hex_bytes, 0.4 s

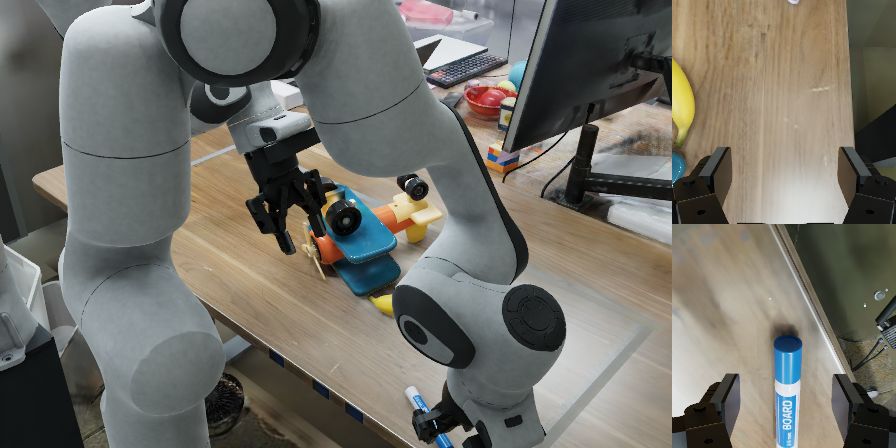R 152 754 672, -13 91 39, -93 2 -35, 50. L -52 624 943, 36 87 -34, -68 0 -73, 58. Camera 800, 0 54 84, 100 0 0

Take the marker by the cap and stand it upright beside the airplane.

87680386A80379C80D696800800800800800800515
